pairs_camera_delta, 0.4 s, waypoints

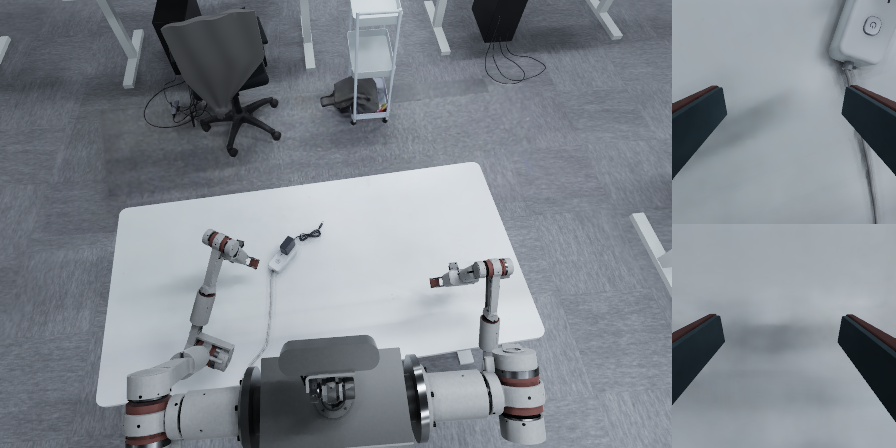R 373 203 1391, -2 26 97, 100 -9 5, 78. L -319 139 1438, 10 32 94, 95 24 -19, 78. Camera 1409, -2 -49 -87

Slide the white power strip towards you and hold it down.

R: position x=+0 y=+3 z=+1 | L: position x=+102 y=-19 z=+15 rotation rx=+9.0 ry=+9.9 rz=+12.0
